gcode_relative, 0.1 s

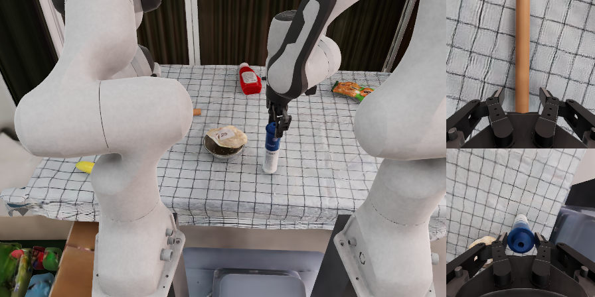R 379 -64 183, -1 1 -100, -97 -25 0, 47. L 620 346 23, 3 -20 -98, -98 -20 1, 60. Camera -447 65 903, 71 2 -70, 2 -100 0

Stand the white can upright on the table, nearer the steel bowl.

T1 G91 G1 X0.1 Y0.4 Z-2.5 A0.0 B0.0 C0.0 S6.8
T2 G91 G1 X0.0 Y0.0 Z0.0 A0.0 B0.0 C0.0 S60.1
